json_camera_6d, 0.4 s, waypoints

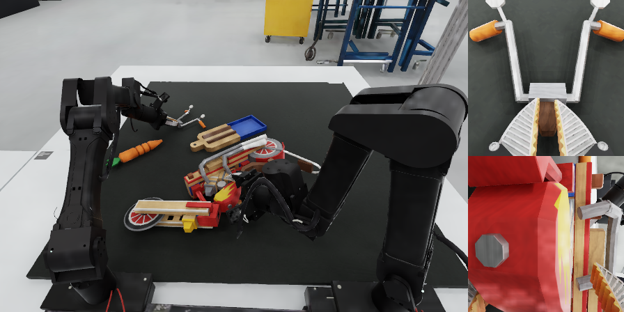R -1 89 661, -68 -9 73, -26 -90 -36, 66. L -235 -131 971, 64 15 76, 60 52 -61, 11. Camera 566, -1 -75 -66
{"right": {"position": [-0.001, 0.089, 0.661], "rotation": [-0.686, 0.434, -0.584, -0.261, -0.896, -0.359], "gripper": 0.066}, "left": {"position": [-0.235, -0.131, 0.971], "rotation": [0.481, -0.843, -0.241, 0.604, 0.518, -0.606], "gripper": 0.011}}

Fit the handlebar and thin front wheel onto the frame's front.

{"right": {"position": [-0.013, 0.043, 0.641], "rotation": [-0.676, 0.438, -0.593, -0.196, -0.882, -0.428], "gripper": 0.061}, "left": {"position": [-0.235, -0.136, 0.963], "rotation": [0.474, -0.846, -0.244, 0.604, 0.514, -0.609], "gripper": 0.000}}
